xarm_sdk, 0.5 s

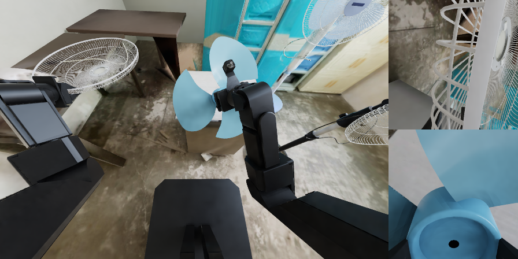R 545 -96 174, 72 15 -67, 34 -93 15, 64. L 585 512 170, 79 0 -61, 61 0 79, 15. Base. Camera 220 24 483, 50 -1 -87, -1 -100 0
right.set_servo_cartesian([545.0, -95.8, 174.0, 167.3, -46.4, 29.3])
right.set_gripper_position(543)
left.set_servo_cartesian([584.7, 511.5, 169.5, 127.4, 0.1, 90.0])
left.set_gripper_position(130)
base.move(0.0, 0.0, 0.0)

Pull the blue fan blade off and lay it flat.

right.set_gripper_position(197)
left.set_servo_cartesian([584.6, 511.6, 169.4, 127.5, 0.1, 90.0])
left.set_gripper_position(0)
base.move(19.9, 13.7, 1.7)
